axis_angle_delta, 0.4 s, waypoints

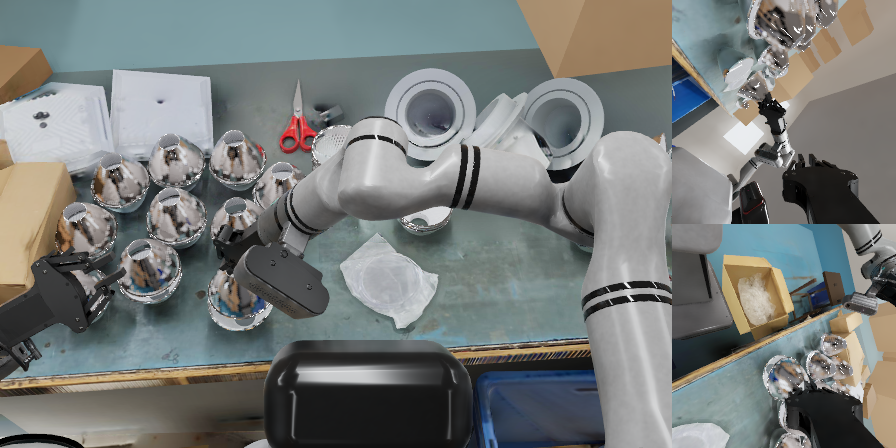R 336 143 145, 15 54 -83, 29 78 55, 5. L 259 249 273, 42 -88 24, 60 46 65, 16. Camera -82 12 879, 55 -1 -84, -2 -100 0

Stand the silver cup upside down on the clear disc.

right position: -0.3 0.6 -0.7; rotation: -0.89 -0.33 0.31 3.2; gripper: 0.0
left position: 0.0 0.0 0.0; gripper: 1.6
